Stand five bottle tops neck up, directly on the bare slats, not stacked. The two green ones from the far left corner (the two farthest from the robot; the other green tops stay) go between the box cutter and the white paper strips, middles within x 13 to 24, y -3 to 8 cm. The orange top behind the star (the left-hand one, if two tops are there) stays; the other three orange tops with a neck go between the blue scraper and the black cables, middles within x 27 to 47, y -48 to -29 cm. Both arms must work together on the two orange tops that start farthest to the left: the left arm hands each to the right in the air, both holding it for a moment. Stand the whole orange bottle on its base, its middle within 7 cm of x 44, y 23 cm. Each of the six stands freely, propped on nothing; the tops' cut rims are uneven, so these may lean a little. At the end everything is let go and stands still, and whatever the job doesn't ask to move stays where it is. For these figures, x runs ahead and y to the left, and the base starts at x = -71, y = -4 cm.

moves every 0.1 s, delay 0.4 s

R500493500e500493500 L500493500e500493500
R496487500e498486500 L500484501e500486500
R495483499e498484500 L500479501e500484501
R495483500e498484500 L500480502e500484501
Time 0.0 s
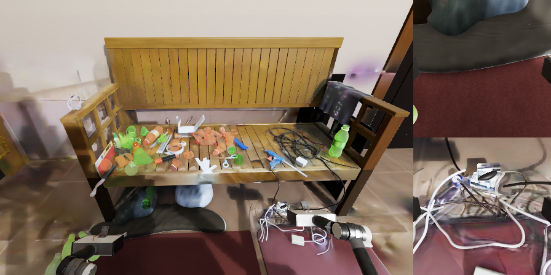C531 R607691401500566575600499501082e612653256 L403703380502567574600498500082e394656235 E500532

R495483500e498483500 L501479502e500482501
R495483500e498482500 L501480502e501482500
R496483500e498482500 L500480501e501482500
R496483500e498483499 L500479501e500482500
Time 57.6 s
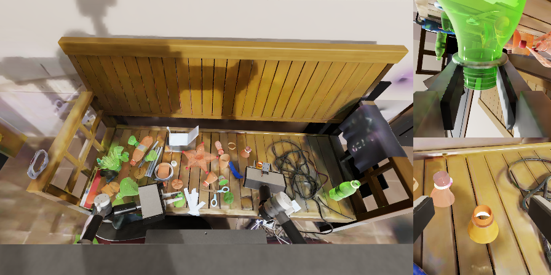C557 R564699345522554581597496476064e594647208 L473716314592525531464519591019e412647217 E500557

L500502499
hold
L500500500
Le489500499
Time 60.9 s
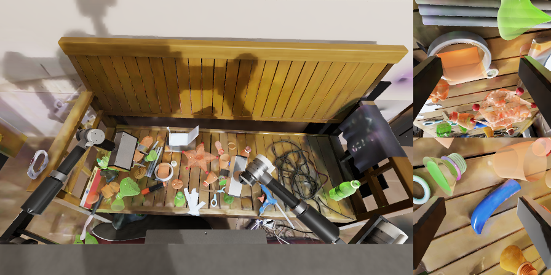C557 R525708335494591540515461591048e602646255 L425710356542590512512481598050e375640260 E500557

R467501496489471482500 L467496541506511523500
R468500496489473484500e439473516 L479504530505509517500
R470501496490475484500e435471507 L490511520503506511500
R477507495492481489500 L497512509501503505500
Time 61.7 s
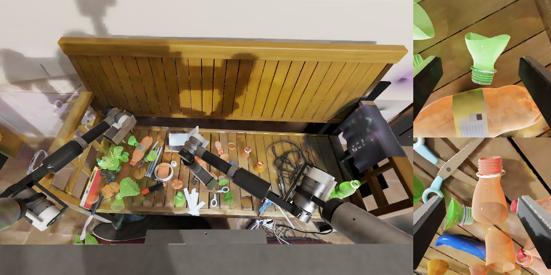C557 R497712329524597511427510568048e559627280 L399713386486596523551487585050e378627287 E500557

hold
hold
hold
hold
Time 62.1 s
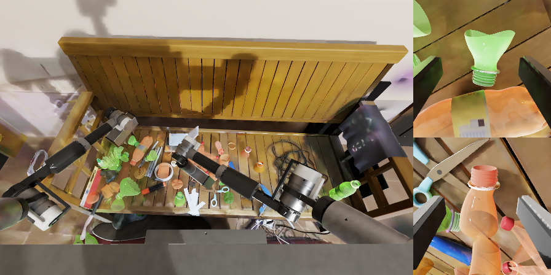C557 R499717331528595511425515564048e552624279 L400715387486596523551487585050e379627287 E500557

R500505500
R500511500
R502517501
R502523501500501499500
R503520501
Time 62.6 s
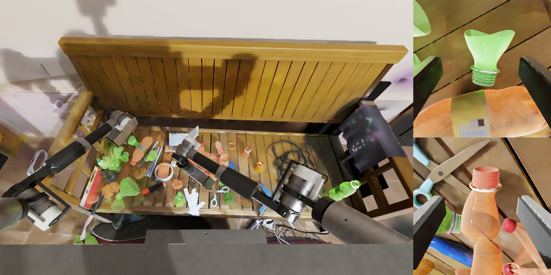C557 R498718330527596510425515564048e552624279 L400715387486596523551487585050e379628287 E500557

R504517503e500508498 L500497500
R504512503e499505497 L500493499
R502512500e499507496 L500495500e499505500
R501506500500500500460e499502497 L500493500e500500500
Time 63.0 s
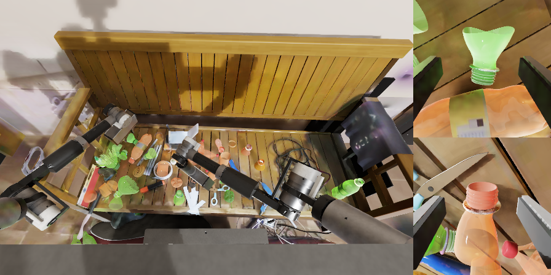C557 R498722331527596510425515565048e552626281 L401713388486596523552487584050e378630288 E500557

R500502499500501500460 L500494500
R500501501500500500479 L499496500
R500501501500500500482 L500498500
R500501500500500500482
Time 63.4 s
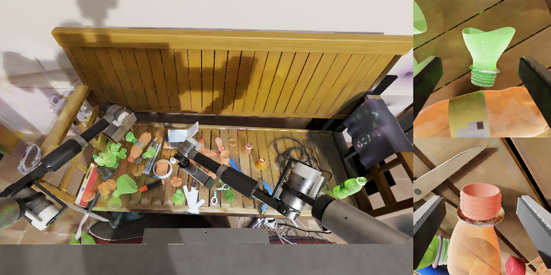C557 R501722331528595510426515566022e553625280 L403709388487596523553487584050e378629289 E500557

R500501500500500500482
hold
hold
hold
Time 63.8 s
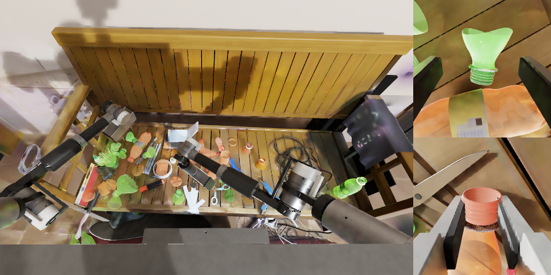C557 R501722331528596509426515566020e553625280 L403708388487596524553487584050e378629289 E500557

hold
R501494499
R502488498
R504482497
R505476496e513512493
R512473503505508505490e528521490
R517471506508515511490
R526475515512520515490
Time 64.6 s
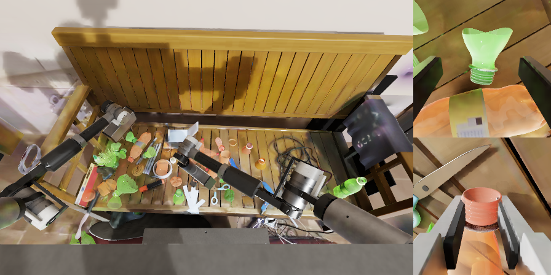C557 R501717330528595510426515565020e557627280 L403708388487596523553487584050e378629289 E500557

R531480521515524517490
R535484522516526517490
R534486521516526518490
R535489521515526518490
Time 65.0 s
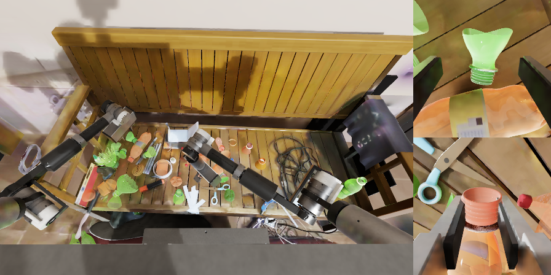C557 R508704333517597518440496580020e572635276 L403708388487596524553487584050e378629289 E500557

R535493520515526518490
R535496519515526518490
R533497519515526518490
R534499519515526518490
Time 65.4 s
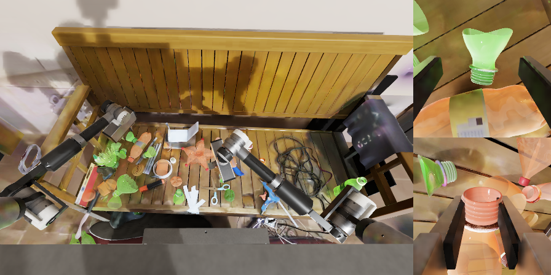C557 R521697344502592539482462591020e591644265 L403708388487596524553487584050e378629289 E500557

R534500519515525518490
R534500518515525517490
R533501518515526517490
R532502518515526518490
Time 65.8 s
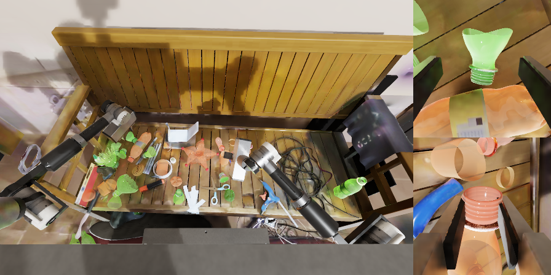C557 R536694354497579562532442575020e602649249 L403708388487596524553487584050e378629289 E500557

R532502518515526518490
R532503519515525518490
R531505519515525518490
R531507519515526518490
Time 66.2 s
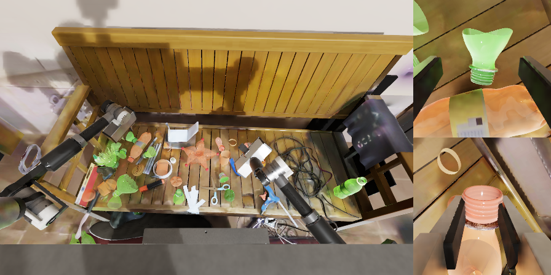C557 R551692364507560579572442538020e601651236 L403708388487596524553487584050e378629289 E500557

R530508519515526518490
R528511519514524517490
R527512520514523516490
R517521513509514510490
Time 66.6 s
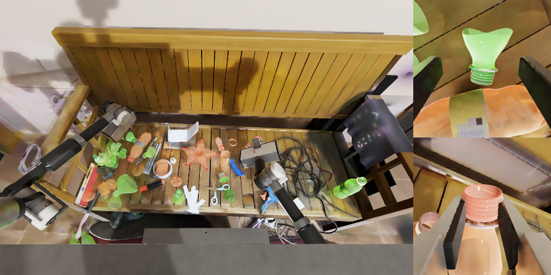C557 R566694372527544586592462491020e591651232 L403708388487596524553487584050e378629289 E500557

R506529506504506504490
R503523503501503501490
R500514502
R499506501
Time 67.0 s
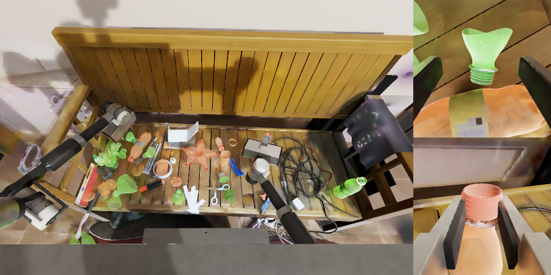C557 R578700379545535582589488456020e582649239 L403708388487596524553487584050e378629289 E500557

R499502500
hold
hold
hold
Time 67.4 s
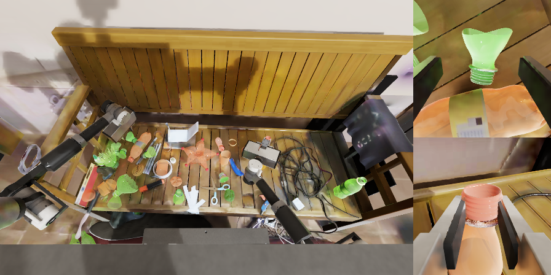C557 R579708379547535581588489454020e581649244 L403708388487596524553487584050e378629289 E500557

R500502499
R499504499501500501490
R499506498
R500506498501500500490
R499505499502500501514
R499505499501499501506
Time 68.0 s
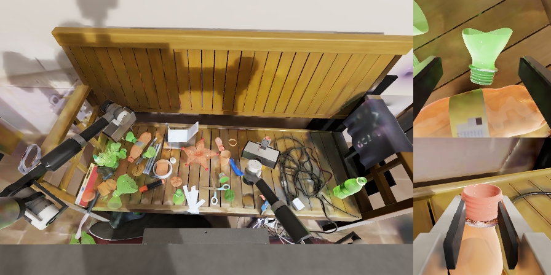C557 R578708379547535581588490453020e581649245 L403708388487596524553487584050e378629289 E500557

R500503499
hold
R500501500
R500502500
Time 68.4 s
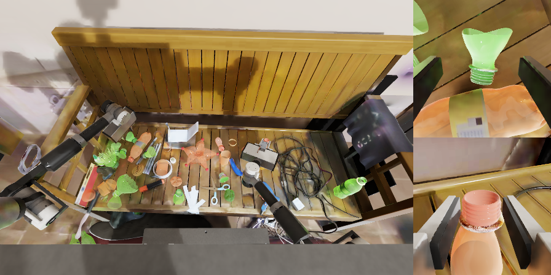C557 R577710379546534582588492454029e581649245 L403708388487596524553487584050e378629289 E500557

R500501500500501500524
R500501500500500500524
R500501500500500500505
hold
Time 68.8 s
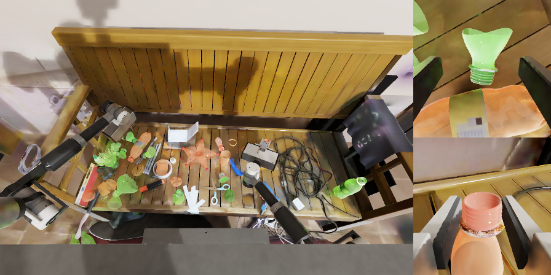C557 R578710379546534582588492454026e582649245 L403708388487596524553487584050e378629289 E500557

hold
hold
hold
hold
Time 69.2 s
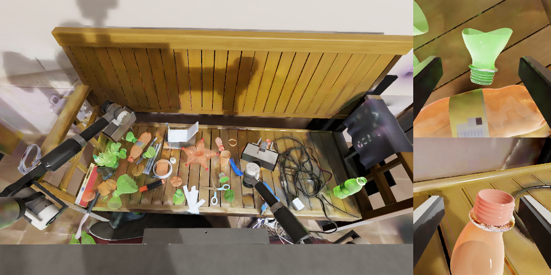C557 R578710379546534582588492454050e582649244 L403708388487596524553487584050e378629289 E500557

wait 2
R498497496 L503504499
R496492492 L505509498
R493485486 L509516497
R490481481 L513520496
R489477477 L510521497
R490474475 L506520499
R493474476 L502517501
R496475478 L500514502
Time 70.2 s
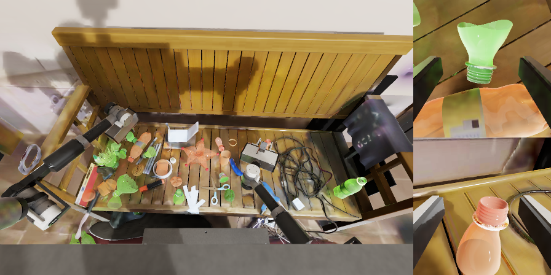C557 R574703374546533582588491454050e581649238 L406712388487596524553487584050e380629289 E500557

R498483484 L499512502
R500490490 L499509502
R500496496 L499505501500500500460
L500501501500500500460
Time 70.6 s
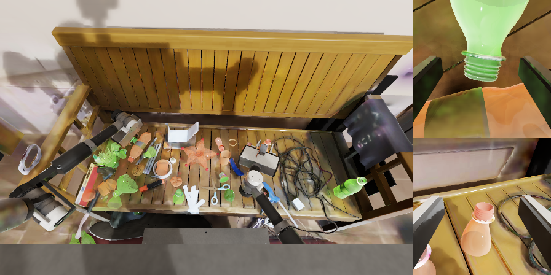C557 R571693365546533582588492454050e581650228 L407720387487596523553487584050e383630289 E500557

L500500501500500500476
L500501500500500500477
L500501500500500501477
hold
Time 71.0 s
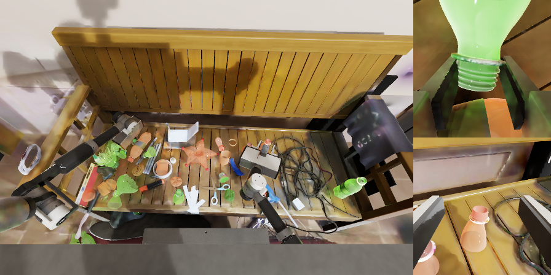C557 R570688362546533583589492454050e581650224 L407723388487596523552487584024e384630290 E500557

hold
hold
hold
L499494501
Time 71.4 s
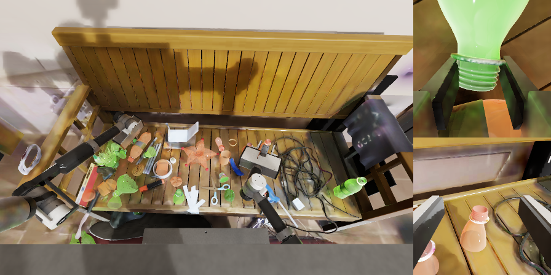C557 R570688362546533582589492454050e581650224 L407723388486596523553487584024e385630290 E500557

L498488502
L498481504
L496475504500499499490
L504470494500495493490
L512466484500491487490
L520471470499486480490
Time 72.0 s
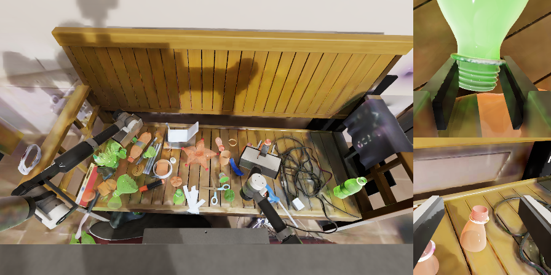C557 R570688362546533582589492454050e581650224 L407719389486596523553487584023e384630290 E500557

L527475461499482475490
L528483457499481474490e505530447
L528488456499480473490e513531441
L530494454498480473490
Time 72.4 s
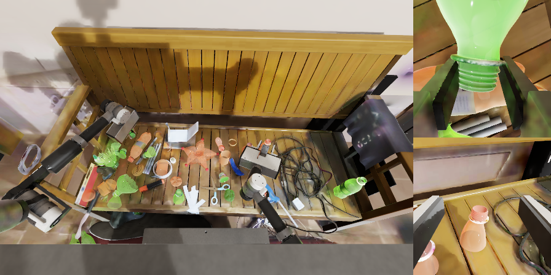C557 R570688362546533582589492454050e581650224 L413703383503597522537479590023e379633282 E500557

L530498455498480473490
L530501454498480473490
L529501454498480473490
L529502454498480473490
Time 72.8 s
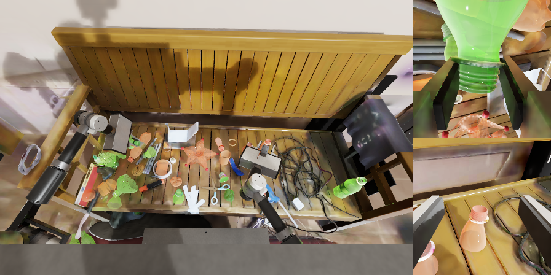C557 R570688362546533582589492454050e581650224 L423696366531592525503473596023e381643262 E500557

L529504453498481473490
L529507453498480473490e546492426
L529509454497480473490e542485429
L528514455497481474490
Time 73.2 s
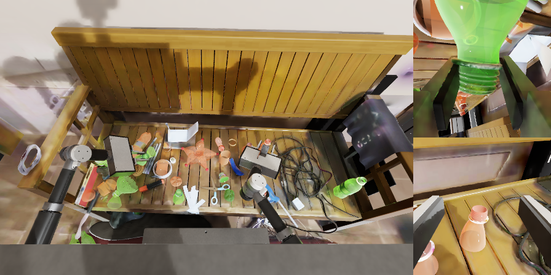C557 R570688362546533582589492454050e581650224 L438695346559570539460484590023e394649228 E500557

L526519457497482476490
L517527471497489485490e497489471
L507533486498496494490e478500493
L502525493
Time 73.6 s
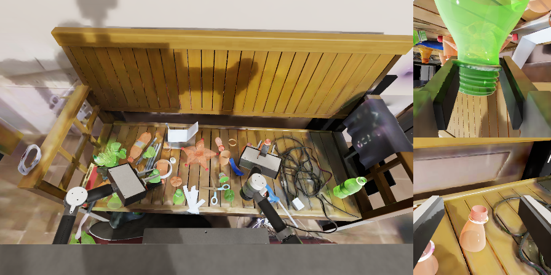C557 R570688362546533582589492454050e581650224 L451696328569544558433508574023e408646200 E500557

L501517498
L501508500
L500502500e491501500
Le490501499
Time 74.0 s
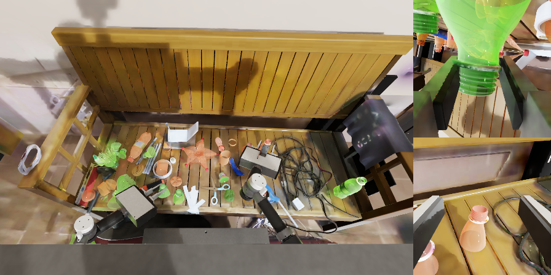C557 R570688362546533582589492454050e581650224 L456708319568536564428521566023e409642190 E500557

hold
hold
hold
hold
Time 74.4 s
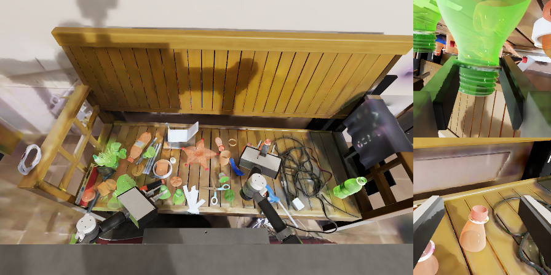C557 R570688362546533582589492454050e581650224 L455710319568536564427520565023e407642191 E500557

hold
L500503500
L499506499
L499507499499500501490
L499507499e487501500
L499506499499500500514e484501501
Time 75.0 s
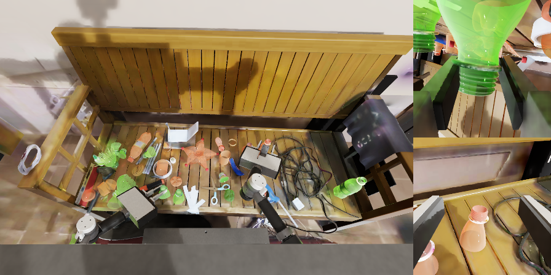C557 R570688362546533582589492454050e581650224 L455710319568535564427521566023e406643191 E500557

L499506498498500501506
L500504499
hold
Le491501501
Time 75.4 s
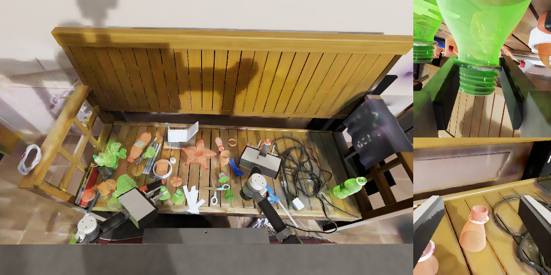C557 R570688362546533582589492454050e581650224 L455713318568537564427521565031e404643192 E500557

Le490501501
L500502499500501500520
L500501500500500500520
hold
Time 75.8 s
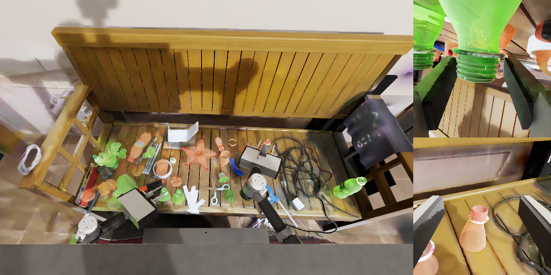C557 R570688362546533582589492454050e581650224 L455713319567538564427521565030e402643192 E500557

hold
hold
hold
hold
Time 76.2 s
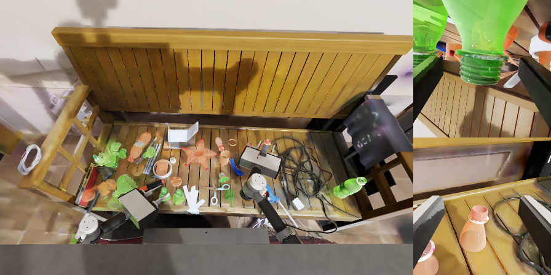C557 R570688362546533582589492454050e581650224 L455713319567538563427521565050e400643192 E500557

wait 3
L497495498
L494489495
L491483492
L489478490
L484469498498499502530
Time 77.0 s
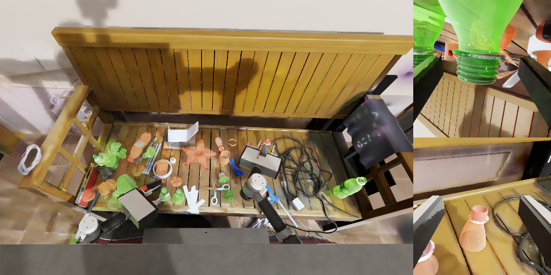C557 R570688362546533582589492454050e581650224 L454712319567538564427521565050e399642191 E500557

L481461507496499503530
L477457520494498505505
L471458530491496508500
L466470540490495509500
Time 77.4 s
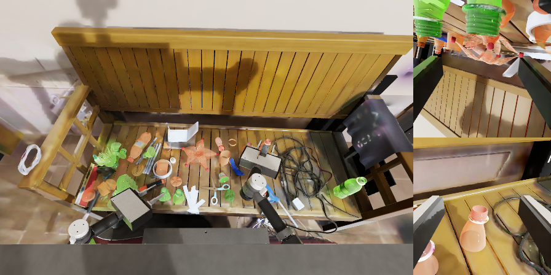C557 R570688362546533582589492454050e581650224 L450702316567540563426522564074e398641187 E500557

R500497500 L461482546489495511500
L459488548488495511500
R500504500 L459494549488495511500
R501506499 L459504548488495511500
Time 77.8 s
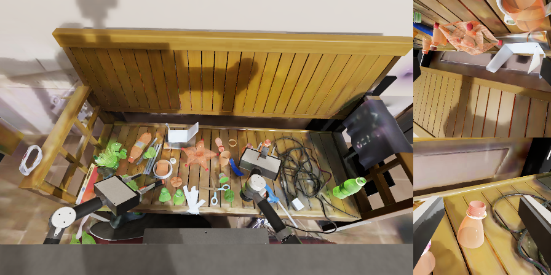C557 R571691361546534582588492453050e581649224 L437689327558556559421522557080e400643195 E500557

R501504499 L461512547488496510500e516504574
R500502500 L468525539490497509500e525499562
L477533535493496506500
L486533525495498504500
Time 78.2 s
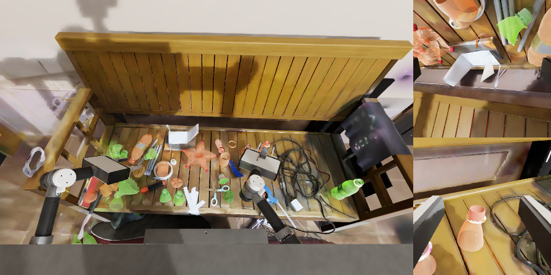C557 R569694363545534582589492455050e582650227 L418693346542576549413519545080e401650221 E500557

L493528521497499503500e512495528
L500518516e518495522
L507508512
L504503505
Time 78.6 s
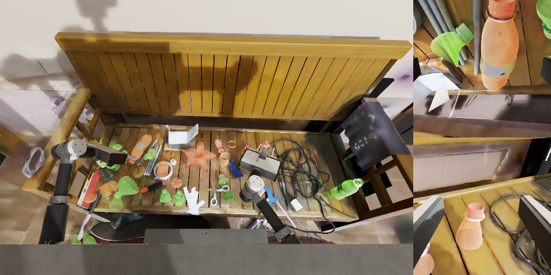C557 R569694363545534582589492455050e582650227 L407705359532585541409515540080e404650241 E500557

hold
hold
hold
L502503506
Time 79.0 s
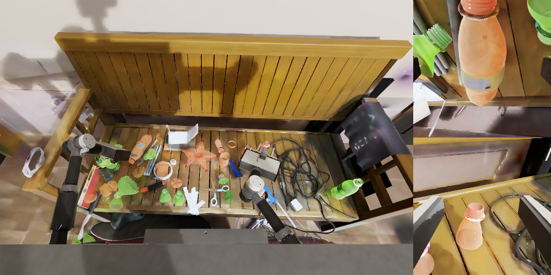C557 R569694363545534582589492455050e582650227 L407712365530587539409514538080e407649249 E500557

L505505511
L508508518
L510512524
L511513524500499500500e510492525
L511513523e511491524
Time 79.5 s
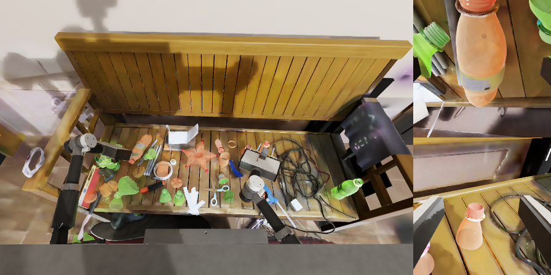C557 R569694363545534582589492455050e582650227 L407713367530587539409514538080e407649251 E500557

L510513516
L506512510
L504510506
L503508505
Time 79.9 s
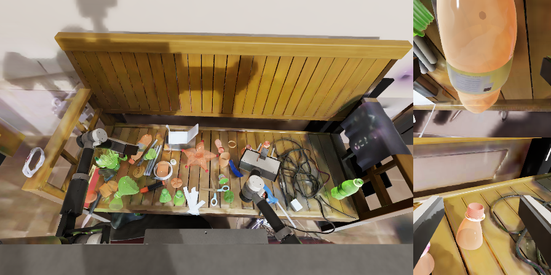C557 R569694363545534582589492455050e582650227 L412720377529587540408514538080e409646259 E500557

L502504503500500500494
L501500501500500500494
L500499500500500500487
L500499500500500500487
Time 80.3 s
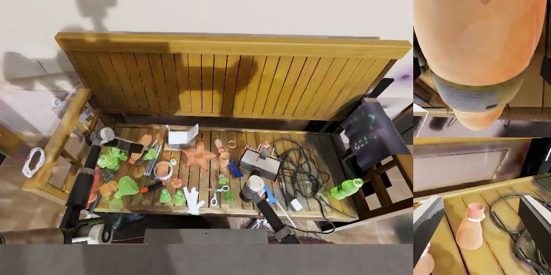C557 R569694363545534582589492455050e582650227 L415725380529587540408514537080e410645264 E500557

L500499500500500500487
L500499500500500500487
L499499500500500500487
L500499500500500500487
